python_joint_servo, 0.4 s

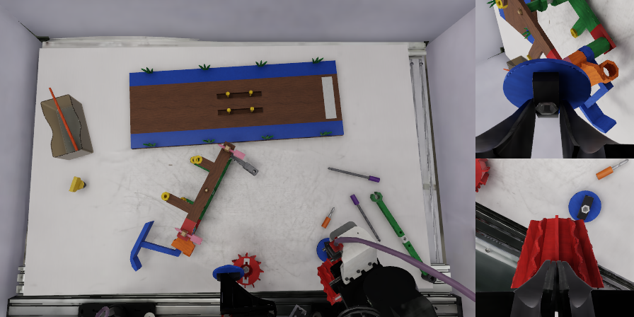R joints 30 72 96 -92 -2 0, 170 -201 281, 33 22 -92, 51 -86 -2, 2. L joints -88 105 96 -81 -51 -2, 142 6 205, 78 3 -62, -62 -4 -78, 17. Camera 310 -6 841, 13 -1 -99, 0 -100 1
right.servo_j([0.521, 1.250, 1.668, -1.602, -0.035, -0.002])
right.gripper.move(0.002)
left.servo_j([-1.539, 1.837, 1.670, -1.410, -0.893, -0.028])
left.gripper.move(0.017)

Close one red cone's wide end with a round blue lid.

right.servo_j([0.516, 1.235, 1.666, -1.588, -0.021, -0.007])
right.gripper.move(0.000)
left.servo_j([-1.612, 1.843, 1.638, -1.398, -0.891, -0.062])
left.gripper.move(0.000)
